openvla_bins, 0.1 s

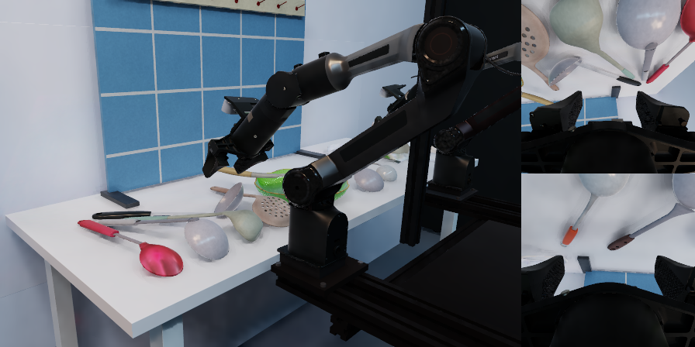R 358 -120 1260, -45 59 67, -69 24 -68, 100. L -70 -11 826, -54 59 60, -69 9 -72, 74. Camera 358, 1 -96 -27

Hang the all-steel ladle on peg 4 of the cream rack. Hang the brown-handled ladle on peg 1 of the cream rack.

123 129 132 117 133 123 255 119 130 130 122 125 118 161
